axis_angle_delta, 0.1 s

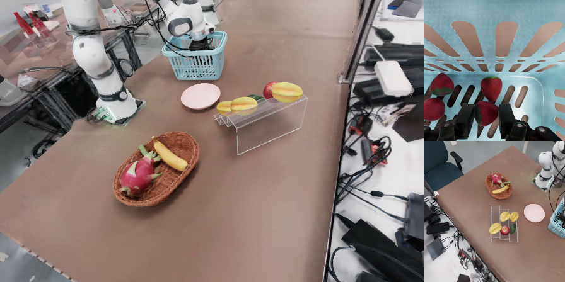R 258 462 34, -5 21 -98, 98 21 0, 32. Camera 880 -591 706, -38 57 -73, 90 41 -15

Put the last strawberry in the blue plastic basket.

position: 0.1 0.0 0.0; gripper: 4.8
